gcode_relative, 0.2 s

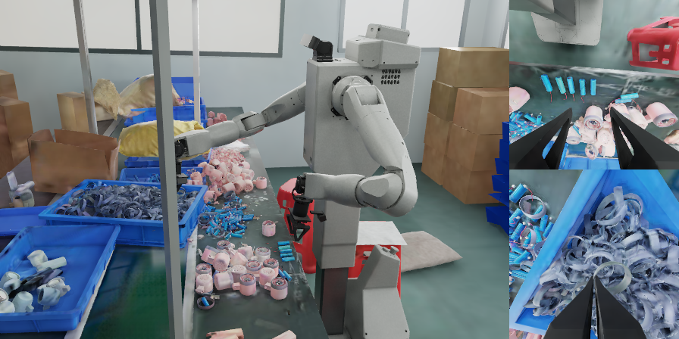R 703 -84 173, 7 12 -99, 92 37 11, 3. L 225 215 113, 16 0 -99, -6 100 -1, 59. Camera 546 1735 947, -10 -93 -34, -99 11 0

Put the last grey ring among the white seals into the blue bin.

T1 G91 G1 X2.2 Y4.2 Z-7.5 A0.0 B-0.1 C0.1 S0.0
T2 G91 G1 X0.0 Y0.0 Z0.0 A0.0 B0.0 C0.0 S59.8
